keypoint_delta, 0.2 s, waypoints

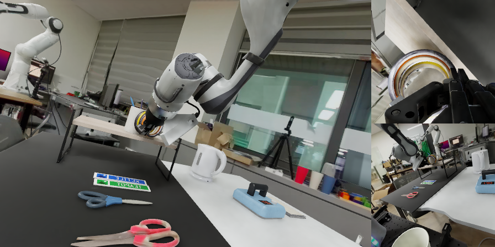R -125 71 664, -28 56 78, -49 62 -62, 6. Camera 264, 0 0 100, 95 -30 0

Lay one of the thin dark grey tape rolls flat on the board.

R501500499498505496503497504
